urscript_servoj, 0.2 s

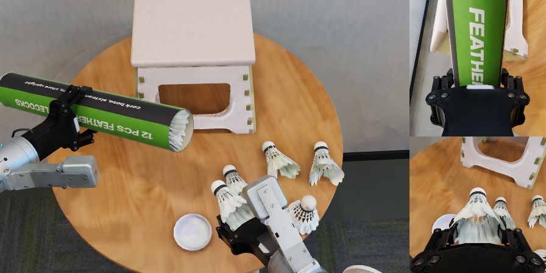R joints 28 43 -62 -114 59 27 -33, 437 -43 115, 71 42 -57, 51 -86 0, 49. L joints -43 52 62 -76 10 -11 -7, 610 214 151, 78 -52 -36, -47 -10 -87, 67. Camera 157 4 859, 50 1 -87, 1 -100 -1
servoj([0.4920, 0.7498, -1.0817, -1.9984, 1.0378, 0.4676, -0.5681]) # right
rq_move(77) # right
servoj([-0.7509, 0.9058, 1.0756, -1.3306, 0.1762, -0.1996, -0.1278]) # left
rq_move(12) # left

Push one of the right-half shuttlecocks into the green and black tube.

servoj([0.6452, 0.7973, -1.0412, -1.9796, 1.0829, 0.5916, -0.3504]) # right
rq_move(81) # right
rq_move(162) # left
